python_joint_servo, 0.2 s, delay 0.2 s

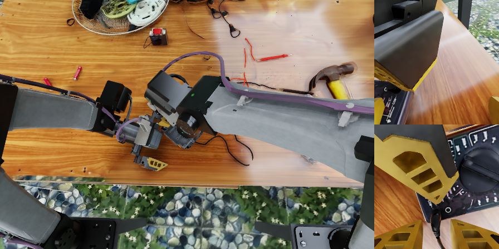R joints 55 118 85 -44 1 5, 252 49 42, 15 18 -97, 76 -64 0, 20. L joints -16 109 42 -15 66 89, 223 90 29, -20 -89 -41, -96 26 -11, 93. Camera 62 14 572, 38 5 -93, 3 -100 -4
right.servo_j([0.966, 2.065, 1.491, -0.763, 0.024, 0.093])
right.gripper.move(0.020)
left.servo_j([-0.278, 1.909, 0.727, -0.262, 1.147, 1.548])
left.gripper.move(0.093)

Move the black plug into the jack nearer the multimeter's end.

right.servo_j([0.934, 2.028, 1.661, -0.967, -0.019, -0.046])
left.servo_j([-0.274, 1.877, 0.747, -0.297, 1.206, 1.544])
